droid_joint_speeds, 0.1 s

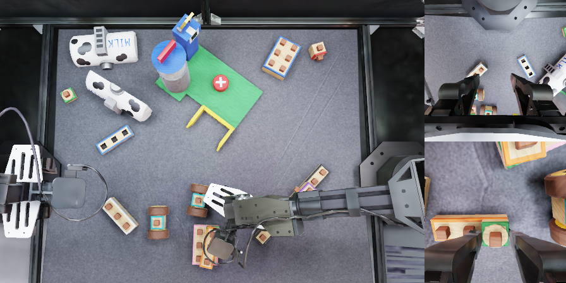R joints 8 17 13 -2 57 -57, -49 -67 30, 0 0 -100, 41 91 0, 30. L joints -6 -37 37 0 89 -5, -11 307 200, 0 -3 -100, 100 0 0, 53. Camera 2 -9 844, 12 0 -99, 0 -100 0

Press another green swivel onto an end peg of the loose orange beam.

[0.01, 0.02, -0.01, -0.01, 0.00, 0.01, 0.16, 0.00, 0.01, -0.01, 0.00, 0.00, 0.00, 0.00]
